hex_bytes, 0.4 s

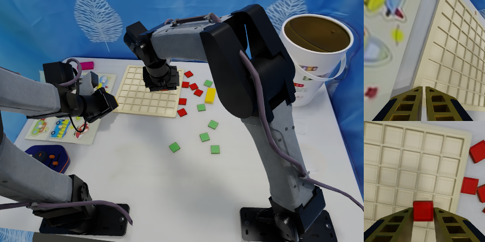R -76 521 475, 1 93 37, 100 -3 4, 23. L -238 535 416, 35 74 57, 84 -52 17, 2. Camera 555, -3 84 55, 100 4 0

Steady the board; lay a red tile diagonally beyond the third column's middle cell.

8AD69D8757B77C68CFD2F800800800800800800FA7
